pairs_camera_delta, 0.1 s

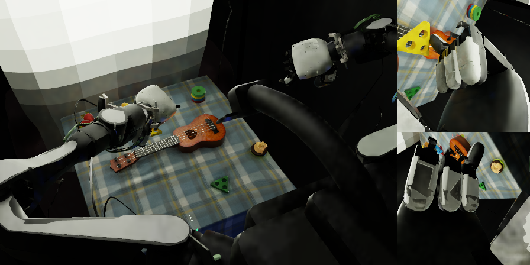R 283 -138 1099, -1 68 73, 100 3 -2, 58, tips 40 116 72, 44 37 85, 26 79 3, 39 82 -12, 57 74 -22. L -129 -3 1052, -1 62 78, 55 -65 53, 44, tips 23 -106 82, 23 -41 88, 19 -76 14, 35 -75 4, 52 -75 -7. Camera 857, 0 -69 -73

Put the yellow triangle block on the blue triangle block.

R: position x=+0 y=+0 z=+0 rotation rx=+0.1 ry=+0.0 rz=+0.1 grip=+3 thumb thumb_x=+0 thumb_y=+0 thumb_z=+0 index index_x=+0 index_y=+0 index_z=+0 | L: position x=-9 y=-30 z=+26 rotation rx=+1.1 ry=+2.2 rz=+0.6 grip=-8 thumb thumb_x=+0 thumb_y=+0 thumb_z=+0 index index_x=+0 index_y=+0 index_z=+0
